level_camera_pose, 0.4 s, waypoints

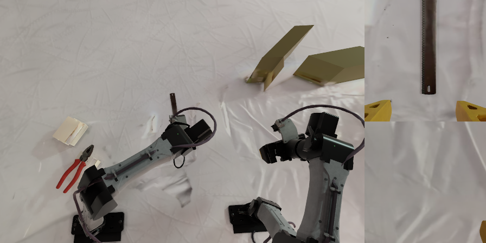R 335 685 192, -11 95 31, 95 1 31, 93. L -15 757 242, -8 92 39, 99 2 16, 50. Camera 886, 0 92 39, 100 0 0
R584671298489595531595501531093 L496689310492592539599502516050

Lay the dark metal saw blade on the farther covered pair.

R584671298489595531595501531094 L493711341493592539599501515050
